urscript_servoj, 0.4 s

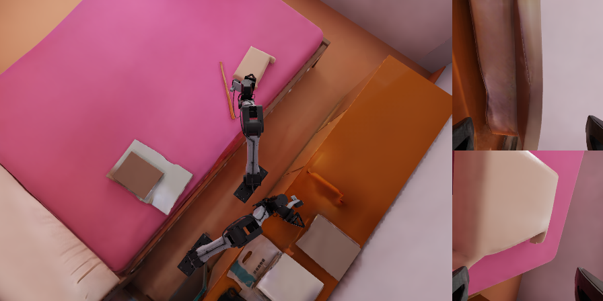R joints -49 147 86 29 14 -82, 370 -720 314, 35 -78 -52, 22 -47 86, 79. L joints -108 148 83 45 71 -72, -318 -217 386, -99 1 -11, -11 -2 99, 81. Camera 56 -87 1728, 12 -15 -98, -79 -62 0
servoj([-0.8552, 2.5652, 1.4952, 0.5048, 0.2428, -1.4275]) # right
rq_move(49) # right
servoj([-1.8893, 2.5788, 1.4572, 0.7820, 1.2371, -1.2650]) # left
rq_move(45) # left

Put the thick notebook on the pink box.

rq_move(237) # right
servoj([-1.9398, 2.6375, 1.5067, 0.8395, 1.1814, -1.3162]) # left
rq_move(89) # left
